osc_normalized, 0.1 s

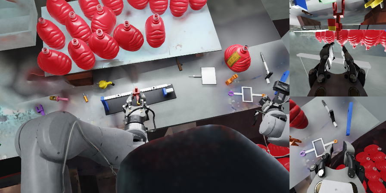R 331 -589 54, 60 -50 -63, -64 -77 0, 30. L 452 -5 187, 89 -23 -39, 26 96 2, 22. Camera 163 35 1042, 31 -8 -95, -26 -97 0

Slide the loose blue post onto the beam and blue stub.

[-0.004, -0.053, -0.013, -0.007, 0.012, -0.026, 0.49, 0.000, 0.000, 0.000, 0.000, 0.000, 0.000, 0.62]
